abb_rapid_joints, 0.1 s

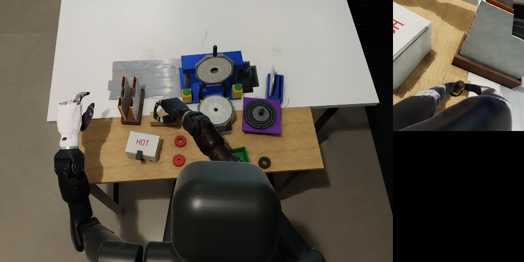R joints -63 16 16 60 -48 4 20, 525 214 55, -6 74 -67, 93 29 24, 13, tips -19 89 180, -20 123 189, -27 87 128, -44 92 126, -64 97 121. L joints -16 31 25 -12 38 -2 -16, 479 396 240, 83 -35 -44, 54 26 80, 31, tips -2 102 164, -4 156 169, 13 111 115, 30 104 112, 46 110 111. Camera -16 42 1180, 40 1 -92, 5 -100 1
T_ROB_R: MoveAbsJ [-63.4,15.8,15.8,59.6,-48.3,3.8,19.6], vmax, fine, tool0;
T_ROB_R: g_MoveTo 12.9;
T_ROB_R: Set_thumb [-19.1,88.9,179.8];
T_ROB_R: Set_index [-20.0,123.1,189.5];
T_ROB_R: Set_middle [-26.7,86.8,127.7];
T_ROB_R: Set_ring [-44.2,92.0,125.5];
T_ROB_R: Set_little [-63.9,96.9,120.8];
T_ROB_L: MoveAbsJ [-15.6,31.2,25.3,-12.3,37.9,-1.9,-16.3], vmax, fine, tool0;
T_ROB_L: g_MoveTo 30.8;
T_ROB_L: Set_thumb [-2.4,101.8,163.5];
T_ROB_L: Set_index [-3.7,156.0,168.7];
T_ROB_L: Set_middle [12.7,111.1,115.0];
T_ROB_L: Set_ring [29.8,104.4,112.1];
T_ROB_L: Set_little [45.8,109.8,111.5];

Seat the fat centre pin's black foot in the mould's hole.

T_ROB_R: MoveAbsJ [-62.7,15.4,15.9,53.3,-48.8,7.3,23.7], vmax, fine, tool0;
T_ROB_R: g_MoveTo 0.0;
T_ROB_L: g_MoveTo 34.6;
T_ROB_L: Set_thumb [-2.3,102.3,163.4];
T_ROB_L: Set_index [-3.7,155.7,168.7];
